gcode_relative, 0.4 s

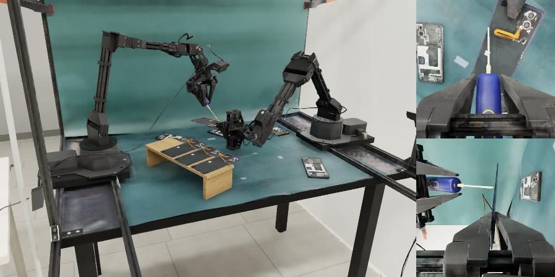R 47 4 122, 97 25 0, 0 -2 -100, 2. L 133 35 192, -15 -18 -97, -58 81 -6, 27. Camera -1128 477 553, 88 -31 -36, -33 -94 1

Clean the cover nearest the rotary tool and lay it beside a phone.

T1 G91 G1 X0.0 Y0.0 Z0.0 A0.0 B0.0 C0.0 S0.0
T2 G91 G1 X-15.3 Y-4.4 Z0.9 A-0.3 B0.5 C-1.0 S0.0
